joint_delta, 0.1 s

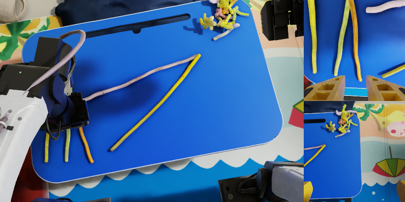R joints -12 76 97 -84 -5 -11, 269 -271 303, 46 -1 -89, 1 -100 1, 94. L joints -15 79 56 -68 0 -20, 208 175 92, -1 0 -100, 9 -100 0, 23. Camera 5 2 847, 28 -1 -96, -15 -99 -4

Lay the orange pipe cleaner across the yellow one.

L500505461542503501501
